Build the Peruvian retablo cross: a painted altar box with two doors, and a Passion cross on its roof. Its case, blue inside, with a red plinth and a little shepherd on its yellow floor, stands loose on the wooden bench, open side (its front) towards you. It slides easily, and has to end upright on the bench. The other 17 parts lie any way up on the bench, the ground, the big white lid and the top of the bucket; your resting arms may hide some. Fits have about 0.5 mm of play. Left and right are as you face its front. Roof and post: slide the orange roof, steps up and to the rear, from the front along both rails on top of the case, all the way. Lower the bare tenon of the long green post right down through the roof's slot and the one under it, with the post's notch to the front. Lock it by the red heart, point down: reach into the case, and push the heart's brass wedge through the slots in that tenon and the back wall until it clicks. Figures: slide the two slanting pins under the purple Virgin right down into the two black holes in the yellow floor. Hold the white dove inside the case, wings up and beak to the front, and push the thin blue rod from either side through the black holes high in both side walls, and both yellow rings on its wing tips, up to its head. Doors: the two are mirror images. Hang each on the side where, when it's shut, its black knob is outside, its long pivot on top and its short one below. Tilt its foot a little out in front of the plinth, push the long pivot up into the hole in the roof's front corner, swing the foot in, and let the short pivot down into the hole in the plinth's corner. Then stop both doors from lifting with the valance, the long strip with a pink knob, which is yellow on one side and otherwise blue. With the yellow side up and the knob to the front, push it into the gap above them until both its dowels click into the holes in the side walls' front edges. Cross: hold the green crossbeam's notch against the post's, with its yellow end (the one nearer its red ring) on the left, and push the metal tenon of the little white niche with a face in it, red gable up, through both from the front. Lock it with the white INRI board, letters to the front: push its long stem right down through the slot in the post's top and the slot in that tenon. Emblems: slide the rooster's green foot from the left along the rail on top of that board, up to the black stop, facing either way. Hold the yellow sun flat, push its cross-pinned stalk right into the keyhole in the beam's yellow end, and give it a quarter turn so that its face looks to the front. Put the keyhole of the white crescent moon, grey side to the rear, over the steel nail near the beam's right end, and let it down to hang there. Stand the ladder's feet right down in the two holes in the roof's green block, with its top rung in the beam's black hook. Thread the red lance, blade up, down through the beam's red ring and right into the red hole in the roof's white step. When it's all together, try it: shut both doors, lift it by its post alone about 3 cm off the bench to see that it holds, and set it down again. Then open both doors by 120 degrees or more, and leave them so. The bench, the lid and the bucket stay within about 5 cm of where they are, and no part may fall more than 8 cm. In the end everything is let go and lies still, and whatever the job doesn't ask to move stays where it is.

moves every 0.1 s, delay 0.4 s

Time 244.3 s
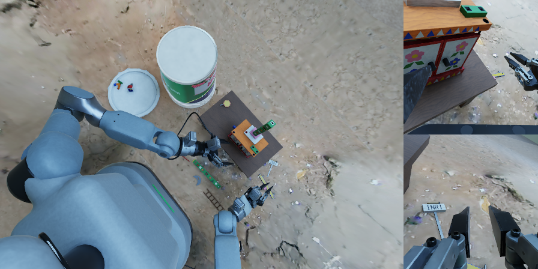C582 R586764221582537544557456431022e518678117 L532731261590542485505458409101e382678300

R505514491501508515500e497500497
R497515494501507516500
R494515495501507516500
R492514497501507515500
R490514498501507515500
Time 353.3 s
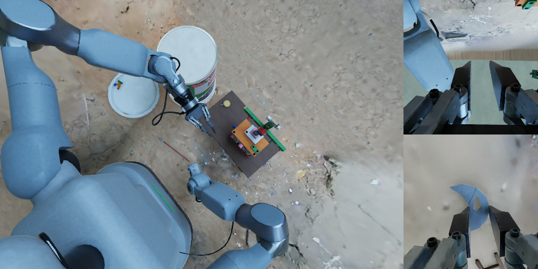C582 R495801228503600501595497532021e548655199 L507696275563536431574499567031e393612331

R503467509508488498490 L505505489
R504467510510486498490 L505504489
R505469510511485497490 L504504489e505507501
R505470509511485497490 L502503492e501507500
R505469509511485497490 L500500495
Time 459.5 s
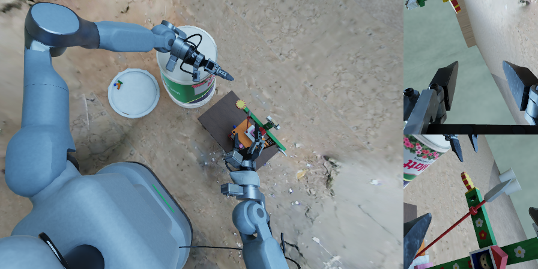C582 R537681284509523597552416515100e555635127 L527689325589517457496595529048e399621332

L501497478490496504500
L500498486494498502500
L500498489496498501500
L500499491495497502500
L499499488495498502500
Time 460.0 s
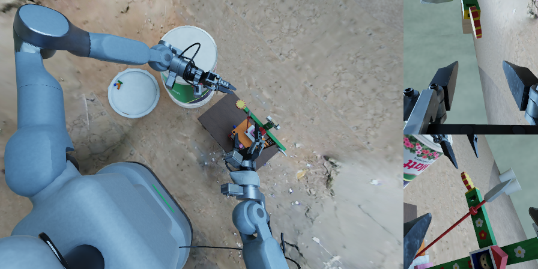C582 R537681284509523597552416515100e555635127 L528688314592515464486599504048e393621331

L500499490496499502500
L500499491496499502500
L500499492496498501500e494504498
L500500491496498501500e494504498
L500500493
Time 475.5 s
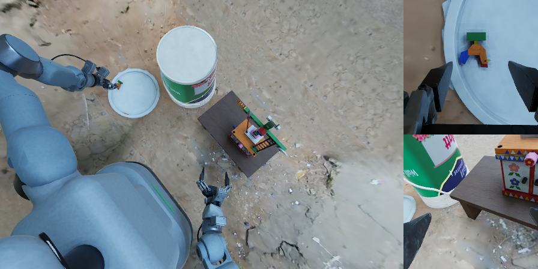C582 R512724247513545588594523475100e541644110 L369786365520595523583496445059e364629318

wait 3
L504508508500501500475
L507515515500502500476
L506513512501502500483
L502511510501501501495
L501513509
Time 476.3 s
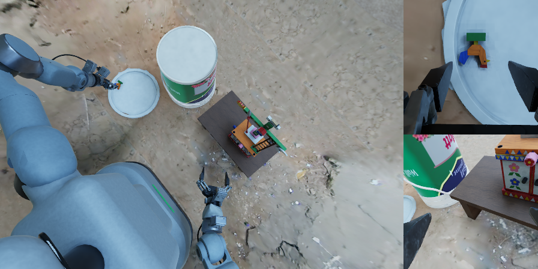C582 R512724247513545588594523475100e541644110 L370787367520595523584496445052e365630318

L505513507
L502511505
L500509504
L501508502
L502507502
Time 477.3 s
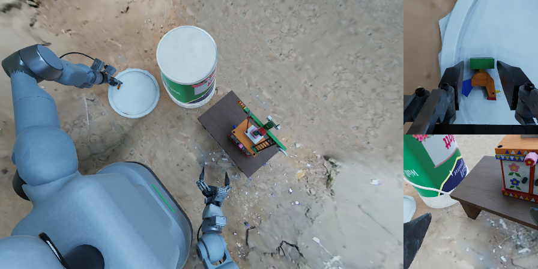C582 R512724247513545588594523475100e541644110 L373797373520595524583497444035e373642320

hold
hold
L501501499
hold
hold
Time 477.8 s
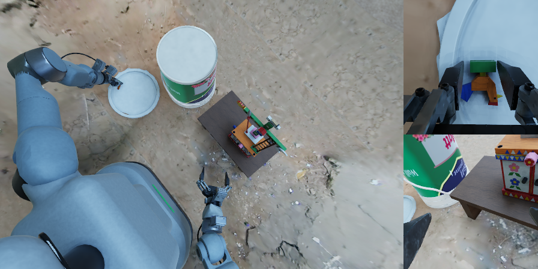C582 R512724247513545588594523475100e541644110 L373798374520595524583497444035e374644319

hold
L500500499500500500465
L500500499500500500465
L500500499500500500475
L500500499500500500475
L500500499500500500475
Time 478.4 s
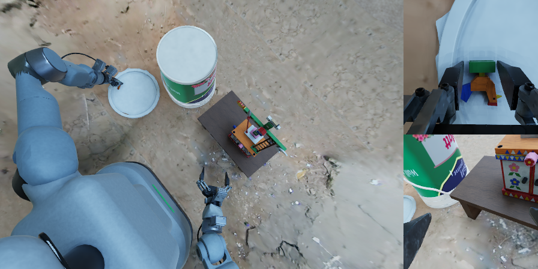C582 R512724247513545588594523475100e541644110 L374799374520595524583496444025e374644319

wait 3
R501502504500501500460 L500491500
R502504508500501500460 L501481500
R503506510500501500460 L508478496499500498490
R504506511500501499471 L517482488497499497490
R504503507500500499482 L526491481497498496490
R503501502500500499492 L532496479497498495490
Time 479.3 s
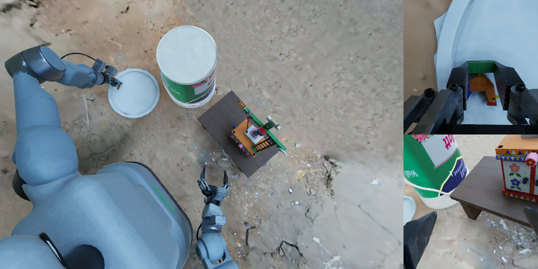C582 R512725248513545588594524474071e541646111 L374795374520595524583497444025e372641320

R503501500 L530499480497499495490
R502501500 L528500482497498496490
R502501500 L527501480497498496490
R502501500 L532501478496498495490
R502501500 L519501487497499497490e495501497
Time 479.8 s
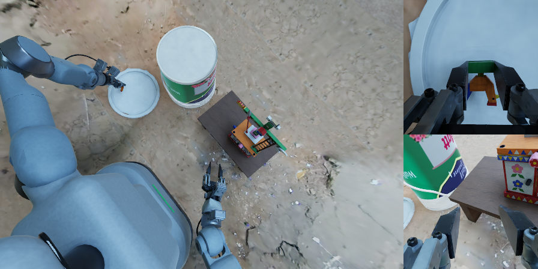C582 R513726251513545588594523474043e542649114 L385790365526595520583489446025e368633320

L519500487498499497490e495501497
L521499482498497497490
L529500475496497496490
L520500485497499496490
L519499486497499497490
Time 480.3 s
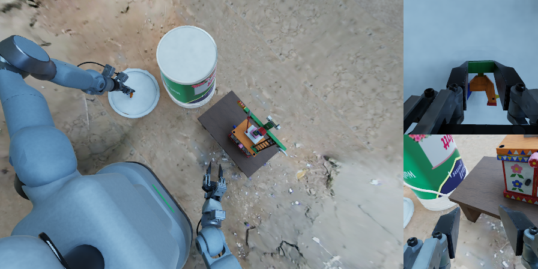C582 R513726251514545588594523474043e542649114 L397791357531594516584481449025e368633319

L523499480497498497490
L531498474496498495490
L520499484497499497490
L519499484497498497490
L524498480497497496490
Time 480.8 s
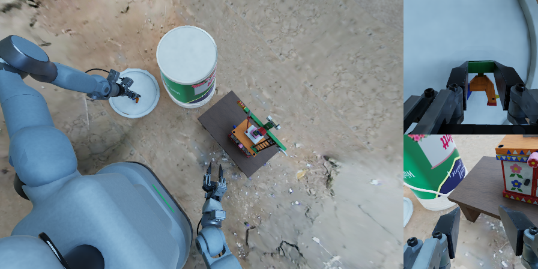C582 R513726251514545588594523474043e542649114 L407791347535593512585474454025e367633319

L530497473496498496490
L519499482497499497490e497504497
L520498483497499497490e496504497
L521497478496497497490
L527495473495497496490
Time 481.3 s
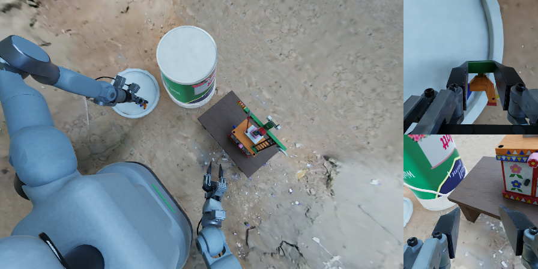C582 R513726251514545588594523474043e542649114 L418790337540591508585466459025e367633319

L518497482497499497490
L518497482497499497490
L522496478496497497490
L528495471495497496490
L519496481496499497490
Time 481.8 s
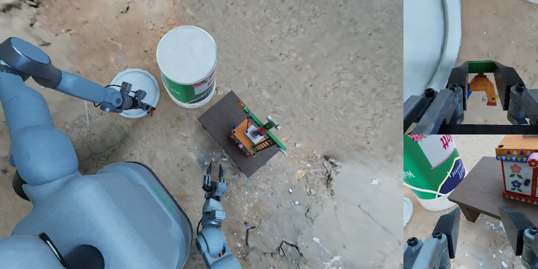C582 R513726251514545588594523474043e542649114 L428788328545589505584460464025e367635319

L516496482496498498490
L521494479496497497490
L528492472495497496490
L518496481496498497490e498506497
L517495482496498497490e497506496
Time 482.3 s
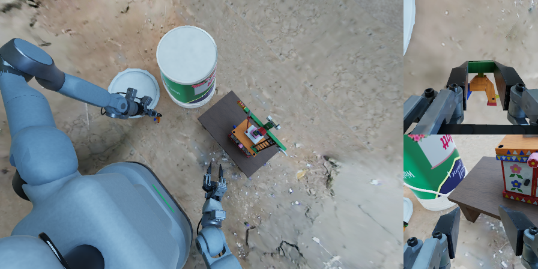C582 R513726251514545588594523474043e542649114 L437787318549587501584454470025e368636319

L519493478496497497490
L526491472495497496490
L517495480496499498490
L516494482496498498490
L521491479495496497490
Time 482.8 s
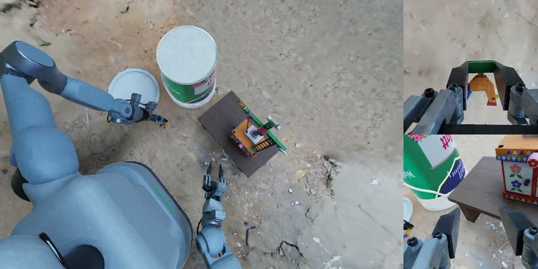C582 R513726251514545588594523474043e542649114 L448783307554584498582447479025e368639318

L527489472494497496490
L516494481496498497490
L516493483496498497490
L520490478495497497490
L527487472494496496490e500512496
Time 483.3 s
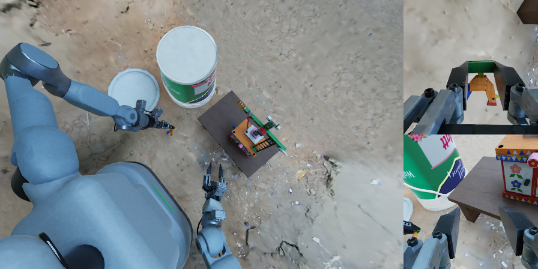C582 R513726251514545588594523474043e542649114 L457780297557582494581442487025e369641318

L516492482496498498490e498509496
L516492483496497498490
L520489480494496497490
L526485471492496495490
L516491484496497497490
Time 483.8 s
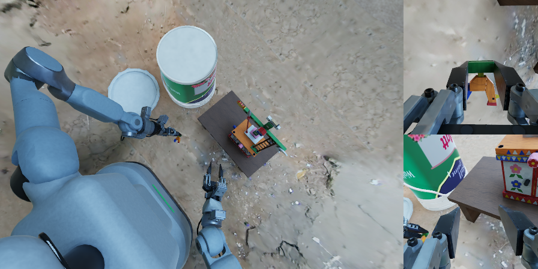C582 R513726251514545588594523474043e542649114 L467775286562578490578437496025e370645317

L516491484496497497490
L521487480494496497490
L527483474492496496490
L517489484495497497490e498511494
L515489486495496497490e496511492
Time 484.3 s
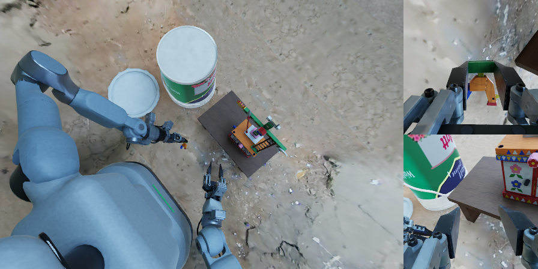C582 R513726251514545588594523474043e542649114 L475770278566574488575434506025e371649316

L519486481493495497490
L527481476492495495490
L517488486495497497490
L515488488494496497490e496512490
L521484485492493496490e495517486
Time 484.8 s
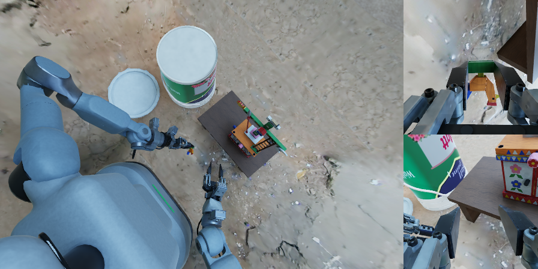C582 R513726251514545588594523474043e542649114 L484764269571569486571432519025e372653314

L524481481490493495490
L524479484490492495490
L525477488489491495490
L520481488491494496490e492518481
L519481494491492495490e487519475
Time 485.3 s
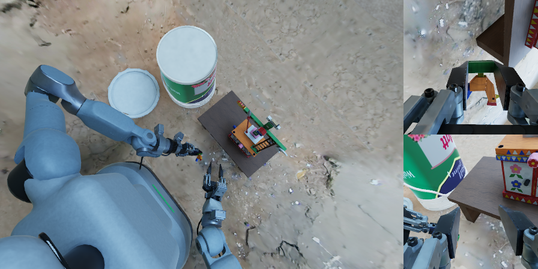C582 R513726251514545588594523474043e542649114 L494756260576563485564431535025e372660310

L519480498489489494490
L514485498492493496490
L509487502493494497490e489511480
L509486505492492496490e485513475
L508487506492492496490
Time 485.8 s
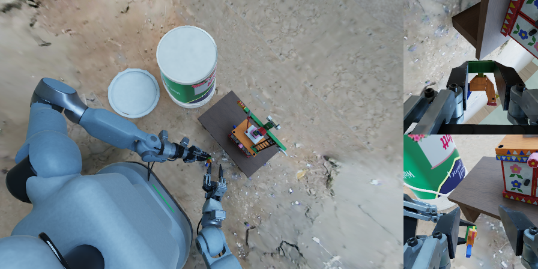C582 R513726251514545588594523474043e542649114 L506745255584552487549435558025e369668302

L505493504495495497490
L504494505497496498490e490508480
L502495505496496498490e488510475
L501494506495495498490
L501496506496496499490
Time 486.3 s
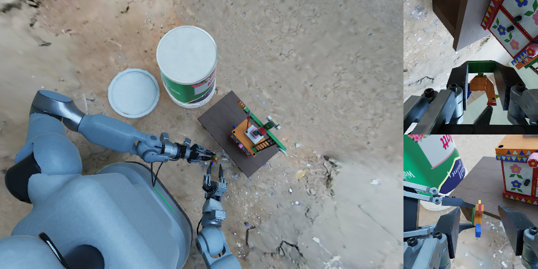C582 R513726251514545588594523474043e542649114 L510739257588546490539440570025e365673294

L503495505497496498490e492508479
L503494505497496498490e490510473
L500496505496496499490
L501497504498498499490
Le498503491
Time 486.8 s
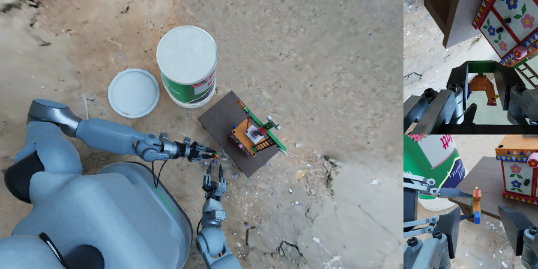C582 R513726251514545588594523474043e542649114 L511737259590544493533444576025e361675287

Le498503492
hold
hold
hold
R500502505501499501479
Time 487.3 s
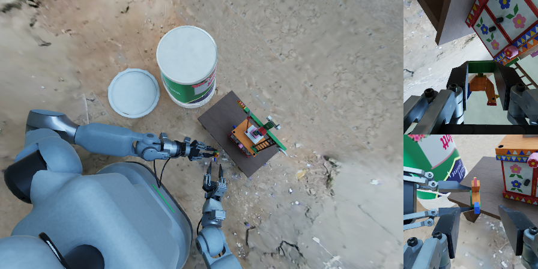C582 R513726251514545588594523474043e542649114 L511735260591542495530446579025e359677280

R500504510502499502479
R503505514502500501486
R503506515
R502503510
R501503507
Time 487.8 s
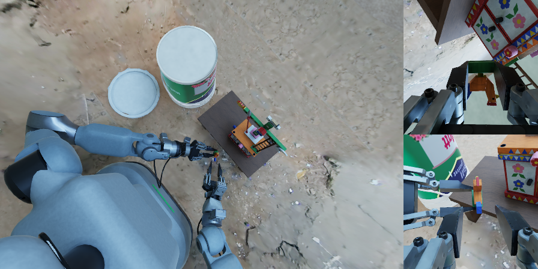C582 R513727252512545589594524475031e542650115 L512735260591542495529446579025e359678279

R501504508
R502504508
R503504506
R502504505
R501503506
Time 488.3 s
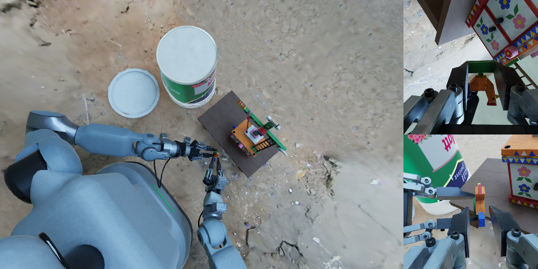C582 R513729258512543589594525475023e543654119 L512735260591542495529446579025e359678279

R501503507
R502502504
R502501501
hold
hold
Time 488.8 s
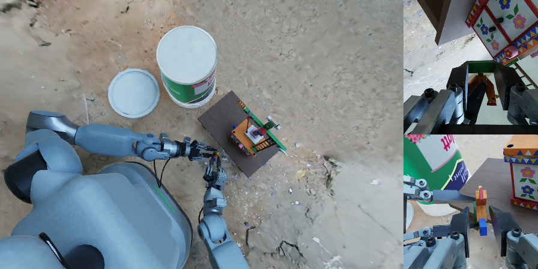C582 R514731261512543589594525475023e543656121 L512735260591542495529446579025e359678279

hold
R500501500500500500477
R500501500500499500477
R500500500500499501488
R500500500500500500491
R500500500500500500491
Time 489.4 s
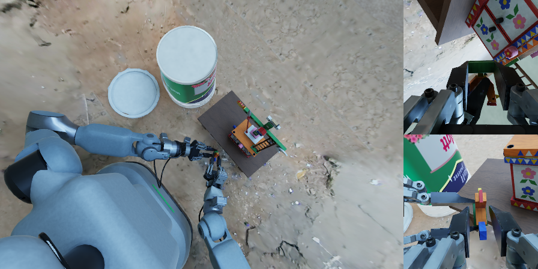C582 R514731262512543589594525475012e543657122 L512736260591542495529446579025e359678279

R500500500500500500491
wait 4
L499500500500500500514
L499500500500500500511
L494495501501500500509e490500483
L488490502502500499500e483496478
L490483505504500497500
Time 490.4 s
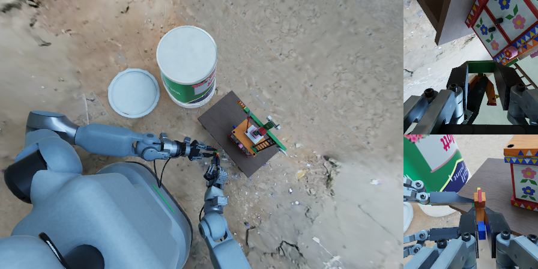C582 R514731262511543589594525476010e543657122 L512736260591542495529446579026e358677278

L494479507508501497500
R505491501503493498491 L502472510513502495500e493498491
R510482502506486495491 L508469510516503494500e497502489
R520479502507486493491 L512468511516503494500
R519479502507485493491 L513467512517503494500
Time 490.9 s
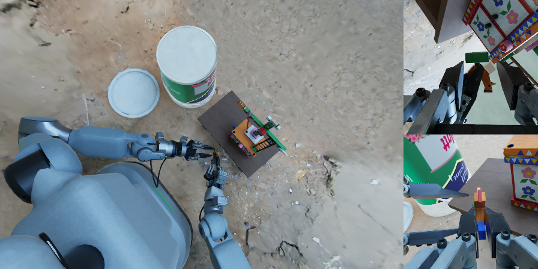C582 R514731262512543589594525476010e543655121 L508730262592540497529440574035e354676274

R520478500506485493491 L513467512518503493500
R522477499506485492491 L512467509518503493500
R522474498506485491491 L512468509518503494500
R523474497505486491491 L512467509517504493500
R524471496504486490491 L512467510517504493500e506501508
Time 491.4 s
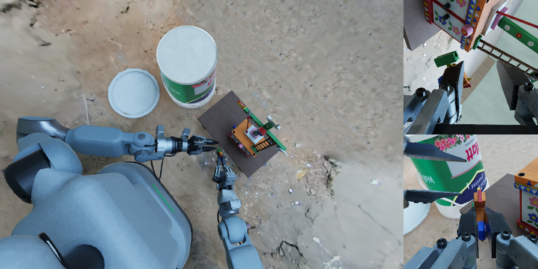C582 R518722263491534594598519503010e546647118 L513716268595530502525419553035e353676275

R524469495504485490491 L512468511518503494500e506502507
R526465495502486489491e500489495 L513467512518503493500
R528462495502487488491e500489495 L513467512518503493500
R528455497502489488491 L512468512518503493500
R527454497500490487491 L512468510517503493500
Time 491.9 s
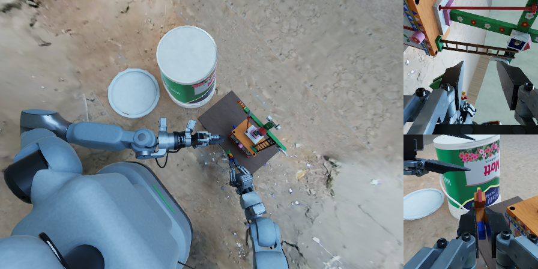C582 R527707260466529589593502535010e548637116 L520699274599517504516403518035e357675281

R524449500499491488491 L512469510518503494500
R522447502499492488491 L512470510518504494500
R518445505498493489491 L512469511518504494500
R515445507497495490491 L512469513518503494500e511501511
R509444511497496490491e509498515 L513468513518503493500e512502509
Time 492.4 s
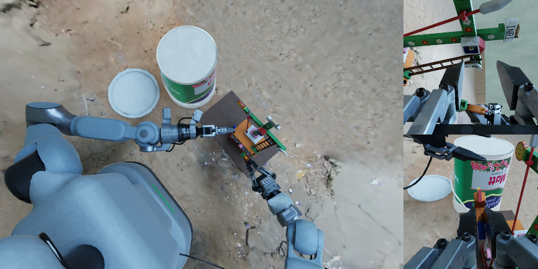C582 R538688257454537581583486553010e548631115 L526683279600504502504401489035e361675287

R506445514496497491491e512499520 L513468515518502493500
R501451516497498493491 L508481510510501496500
R500460516497499494491 L502494505503500499500
R499466515496500495491
R498468520495500495491
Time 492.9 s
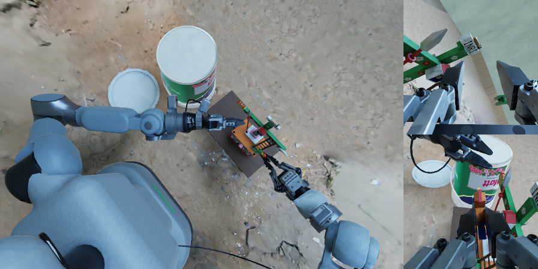C582 R545659260454553572573477564010e553626121 L533666285599492494490412454035e367674293

R496470523493501495491
R495474522493501495491
R497485527491501495491
R499494533488503496491
R499497525491502497491e505469533
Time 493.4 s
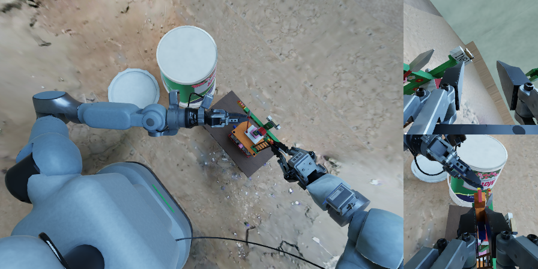C582 R544643269460564566572478566010e560621135 L533664286599491494489413452035e368674295

R503507521492502498491e502470526
R509520523489504497491
R506522522490503498491
R508523518491502498491
R511527516491503498491e497481525
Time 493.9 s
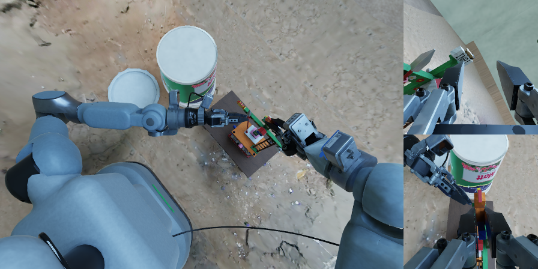C582 R543639281466576555573484567010e564610155 L533664286599491494489413452035e368674295

R509526514492503499491e496479522
R509516507495502498491
R507513504497501499491
R506514504498500499491
R506515503497500500491e496486508
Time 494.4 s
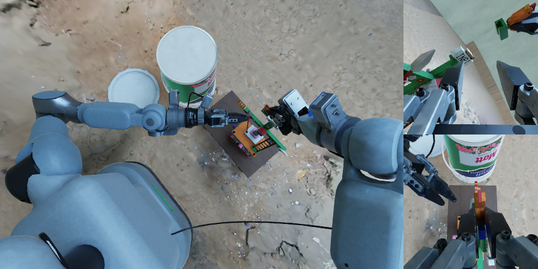C582 R546651290469584544575493565010e564603168 L533664286599491494489413452035e368674295

R504513502e495481507
R507508501498501498491
R505507500
R503506499
R504507498e497488499
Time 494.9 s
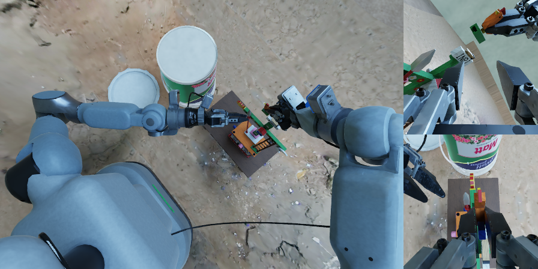C582 R549658292470587540576497565010e563598173 L533664286599491494489413452035e368674295

R504508497e496485499
R506507496
R502505498
R500503500
Re498493501
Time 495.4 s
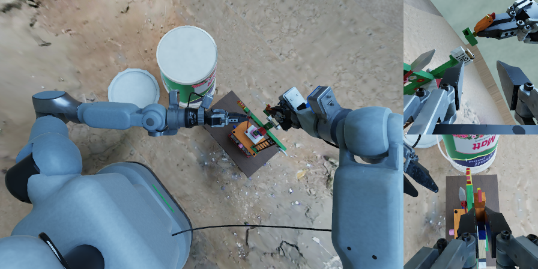C582 R551661292471587539577497564010e562594173 L533664286599491494489413452035e368674295

Re498493501
hold
hold
hold
L500500500500500500540
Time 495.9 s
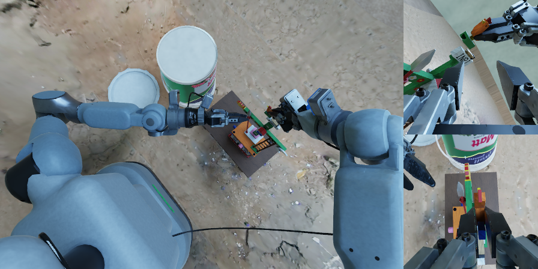C582 R551662291471587539577497564010e561591173 L533664286599491494489413452035e368674295

L500500500500500500540
L500500500500500500540
L500500500500500500536
L500500500500500500525
L500500500500500500512
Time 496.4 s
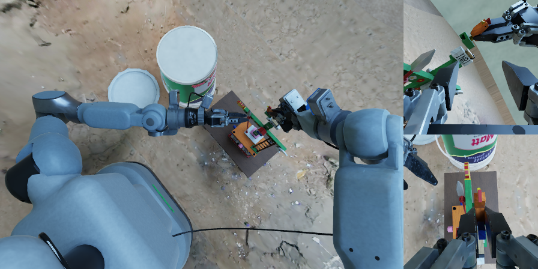C582 R551662291471588539577497564010e561590173 L533664286599491494489413452065e368674295

hold
hold
hold
hold
hold
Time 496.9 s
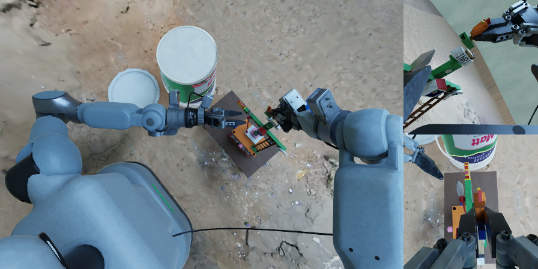C582 R551662291471588539576497564010e561590173 L533664286599491494489413452101e368674295

hold
hold
hold
R500502500
R500504499500501501491
R500506499501501502491
R501507498e499496497
R501504499e498493499
R502502499
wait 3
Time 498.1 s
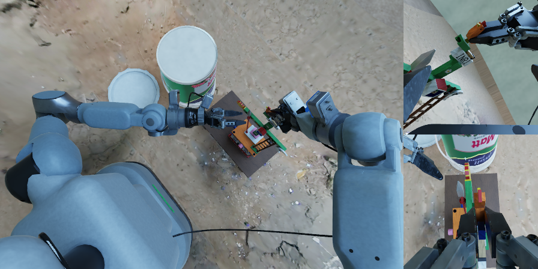C582 R551664291470587540577497564010e561590172 L533664286599491494489413452101e368674295

R502500498
R503500497
R503500497
R503500497
R503500497e496489499
R503500497e496487500
R505500497
R503500497
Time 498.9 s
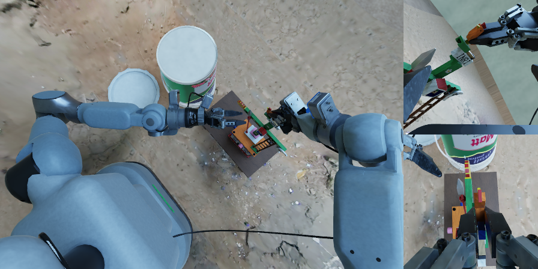C582 R552664291470587540577497564010e561589172 L533664286599491494489413452101e368674295

R503500497
R503500496
R503500496e497491500
R503500496500499501491e496490501
R503501497
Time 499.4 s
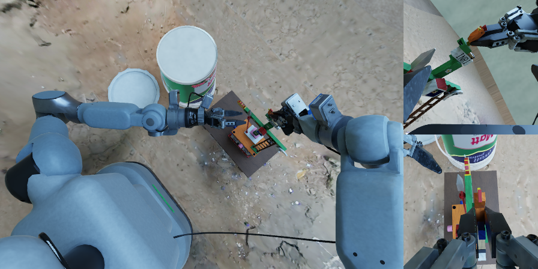C582 R553664290470587540577497564010e560586172 L533664286599491494489413452101e368674295

R503501499
hold
hold
hold
hold
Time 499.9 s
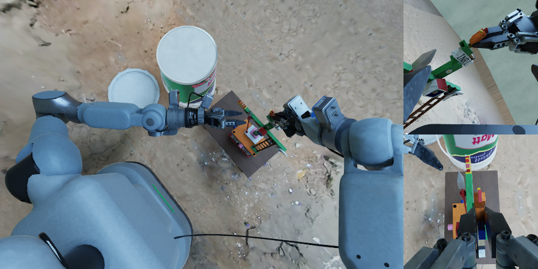C582 R554664289469586540576498564010e559584172 L533664286599491494489413452101e368674295

R499500500
R498500502
R497500504
R496500504
R498500503
R498500501e498495502
Re498495502
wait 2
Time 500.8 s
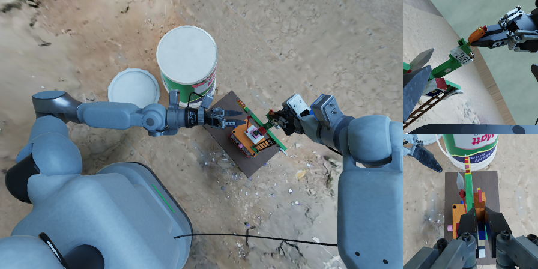C582 R553664289469586540576498564010e559584173 L533664286599491494489413452101e368674295

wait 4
R501500500
R502500499
R503500498499500499491
R503500497
R503500498
R503500497e496492503
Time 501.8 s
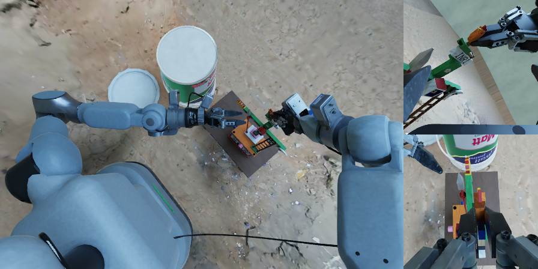C582 R553664290469586540576498564010e558582173 L533664286599491494489413452101e368674295

R503500498e496492503
R504500499
R502500500
hold
hold
